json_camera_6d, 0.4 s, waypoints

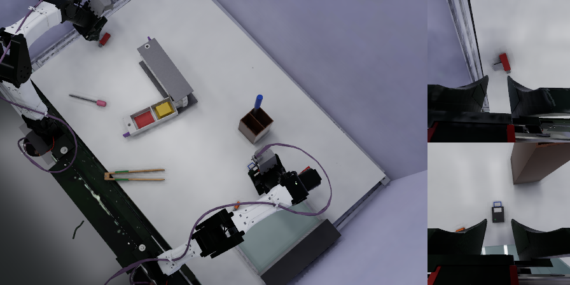R 158 101 1308, -40 -41 82, 82 -55 13, 58. L -434 -398 1434, 30 -4 95, 64 75 -17, 45. Camera 1356, 0 -23 -97
{"right": {"position": [0.158, 0.101, 1.308], "rotation": [-0.398, -0.723, -0.565, 0.823, -0.553, 0.127], "gripper": 0.058}, "left": {"position": [-0.434, -0.398, 1.434], "rotation": [0.711, -0.658, -0.250, 0.636, 0.752, -0.170], "gripper": 0.045}}

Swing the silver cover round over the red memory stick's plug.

{"right": {"position": [0.158, 0.101, 1.308], "rotation": [-0.397, -0.724, -0.565, 0.823, -0.552, 0.130], "gripper": 0.058}, "left": {"position": [-0.442, -0.385, 1.432], "rotation": [0.854, -0.520, -0.012, 0.508, 0.838, -0.201], "gripper": 0.080}}
